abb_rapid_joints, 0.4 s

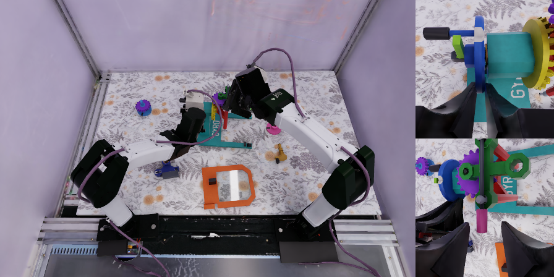R joints 35 91 86 -40 10 47, 358 -47 249, 69 29 -67, -8 -89 -46, 40. L joints -48 94 53 11 -34 -16, 387 76 152, 93 -8 -37, -9 -100 -1, 9. Camera -194 15 965, 51 2 -86, 1 -100 -1
T_ROB_R: MoveAbsJ [35.2,91.3,86.4,-40.1,9.9,47.3], vmax, fine, tool0;
T_ROB_R: g_MoveTo 40.4;
T_ROB_L: MoveAbsJ [-47.6,94.0,52.9,11.5,-34.3,-16.0], vmax, fine, tool0;
T_ROB_L: g_MoveTo 8.9;

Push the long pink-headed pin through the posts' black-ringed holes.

T_ROB_R: MoveAbsJ [33.9,87.8,92.7,-49.0,8.4,46.4], vmax, fine, tool0;
T_ROB_R: g_MoveTo 41.0;
T_ROB_L: g_MoveTo 0.0;
